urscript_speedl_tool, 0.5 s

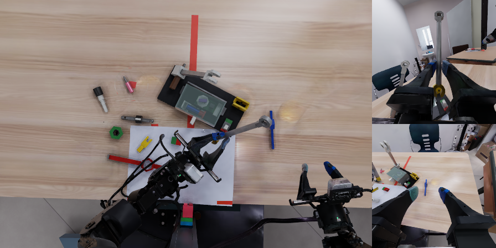R 306 1005 -27, -14 45 88, 99 9 11, 45. L 92 1016 39, 75 -35 56, 65 25 -72, 12. Camera 1209, 0 100 7, 100 0 0

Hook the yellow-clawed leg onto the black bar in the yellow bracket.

speedl(in_tool([0.009, -0.099, 0.017, 0.37, 0.16, 0.21]), a=5) # right
rq_move(133) # right
speedl(in_tool([0.001, -0.001, 0.000, 0.00, 0.00, 0.00]), a=5) # left
rq_move(255) # left
